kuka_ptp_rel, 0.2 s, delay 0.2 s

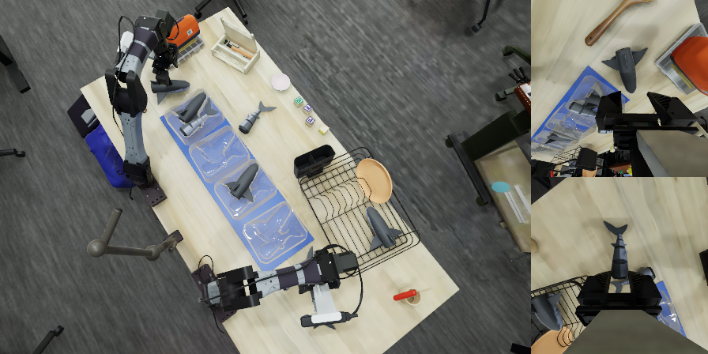R joints -22 108 85 -68 20 95, 300 -434 91, -13 -31 -94, -89 45 -2, 47. L joints 43 126 120 -83 -3 -91, 310 545 112, -3 4 -100, 72 70 1, 75. Camera 180 -306 1258, 16 24 -96, 82 -57 0

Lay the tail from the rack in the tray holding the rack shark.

R: PTP_REL {A1 3.66, A2 -3.80, A3 0.10, A4 -2.37, A5 0.59, A6 -2.56}
R: GRIP(3.3)
L: PTP_REL {A1 -0.03, A2 -0.14, A3 -0.17, A4 0.19, A5 -0.11, A6 16.63}
L: GRIP(75.8)
